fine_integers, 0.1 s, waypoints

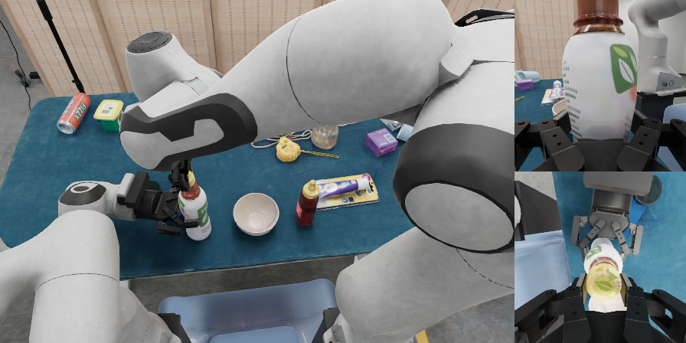R 284 135 239, 0 -1 -100, 100 -3 0, 37. L 283 121 100, -18 -98 0, -98 18 -1, 56. Camera -200 0 871, 62 -3 -79, -4 -100 0
28413,13501,23926,22461,21885,-179,3683,28274,12084,9977,10759,-12916,10823,5560

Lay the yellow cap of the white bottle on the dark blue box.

28396,13498,23923,22563,21881,-112,40,28223,12279,9614,10972,-13081,10625,1688
